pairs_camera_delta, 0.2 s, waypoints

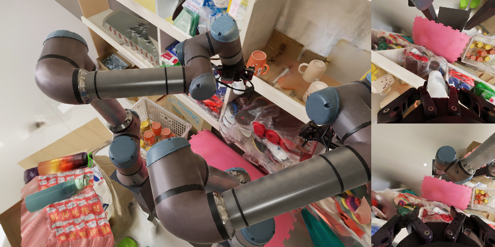R 420 86 725, -1 57 82, -88 -40 27, 88. L 212 -171 915, 34 32 88, -90 -16 40, 50. Camera 1723, 0 -57 -82

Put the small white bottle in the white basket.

R: position x=+0 y=+0 z=+0 rotation rx=-0.3 ry=+0.1 rz=+0.2 | L: position x=-85 y=+43 z=+23 rotation rx=-0.1 ry=+0.0 rz=-0.1 grip=-41
